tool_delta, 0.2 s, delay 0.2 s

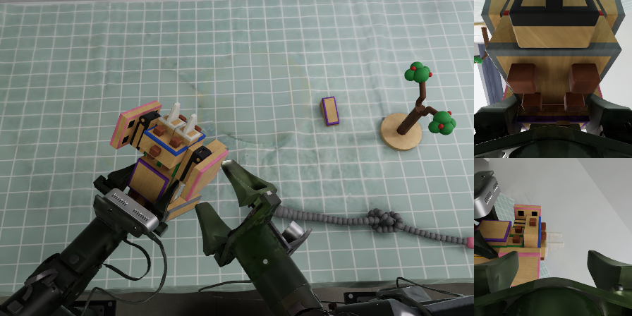R -26 523 167, -54 11 84, 44 -81 39, 85. L -137 651 233, 56 18 81, -81 -8 58, 63. Camera 856, 0 93 38, 100 0 0

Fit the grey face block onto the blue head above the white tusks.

R457537492485511499501 L477522528493511517459
